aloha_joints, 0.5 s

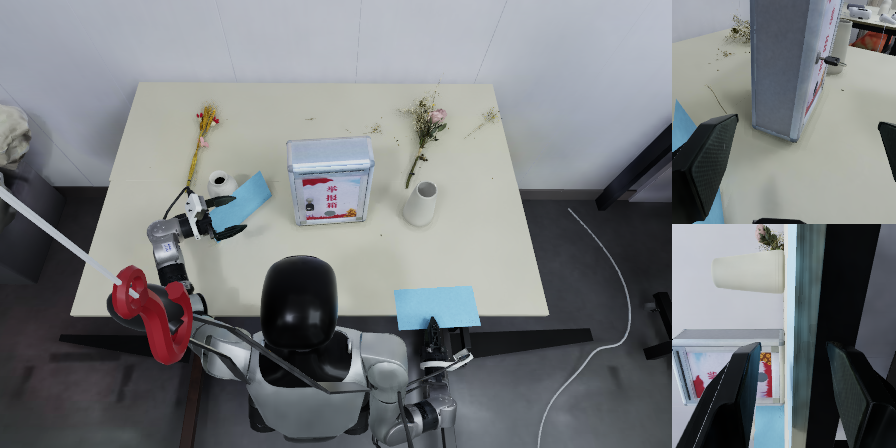R joints 19 0 -59 11 72 63 50, 127 -289 0, 100 -4 -2, -2 1 -100, 34. L joints -48 47 11 36 -26 14 -87, 351 183 158, 41 -91 -11, -91 -42 6, 82. Camera -137 -42 1019, 47 -1 -88, 0 -100 1
[-0.837, 0.823, 0.198, 0.630, -0.457, 0.245, -1.513, 1.00, 0.332, -0.009, -1.034, 0.187, 1.263, 1.103, 0.879, 0.42]

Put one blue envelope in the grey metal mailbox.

[-0.837, 0.823, 0.198, 0.630, -0.457, 0.245, -1.513, 1.00, 0.326, -0.008, -1.039, 0.176, 1.268, 1.107, 0.870, 0.41]
